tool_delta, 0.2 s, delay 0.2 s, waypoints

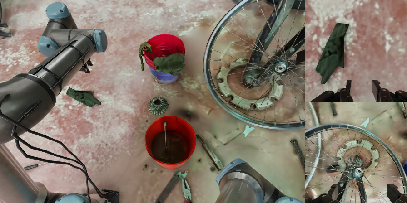R 399 450 360, 3 88 48, -100 1 5, 88. L -369 738 623, 0 100 0, 11 0 99, 41. Camera 882, -7 87 49, 100 8 0

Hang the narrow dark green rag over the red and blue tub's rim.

L575437552501500512501
